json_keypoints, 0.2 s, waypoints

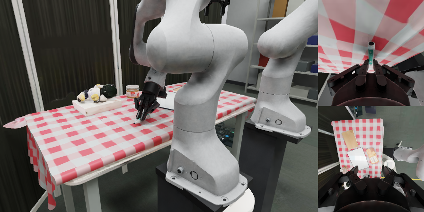R 340 -260 469, 4 -1 -100, -100 2 -4, 85. L 371 167 34, -21 61 -76, -94 -34 0, 14. Camera -323 641 378, 72 -60 -33, -64 -77 0
{"right": {"points": [335.0, -258.9, 588.4, 392.5, -260.9, 470.8, 287.7, -259.1, 466.3]}, "left": {"points": [396.7, 94.2, 125.9, 354.9, 161.4, 34.1, 387.0, 172.9, 34.2]}}

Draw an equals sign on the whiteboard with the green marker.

{"right": {"points": [335.0, -258.8, 588.4, 392.5, -260.8, 470.7, 287.7, -259.0, 466.2]}, "left": {"points": [397.2, 95.1, 120.3, 361.7, 164.3, 28.3, 381.3, 171.3, 28.4]}}
